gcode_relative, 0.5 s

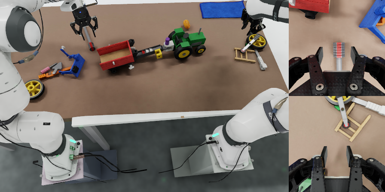R 472 -540 174, 9 -9 -99, -93 -36 -6, 41. L 550 274 91, -36 -12 -93, -31 95 -1, 58. Camera -235 17 914, 44 -3 -90, -6 -100 0

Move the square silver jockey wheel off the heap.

T1 G91 G1 X6.8 Y-44.7 Z-28.9 A0.5 B-0.2 C0.7 S41.4
T2 G91 G1 X0.0 Y0.0 Z0.0 A0.0 B0.0 C0.0 S58.4
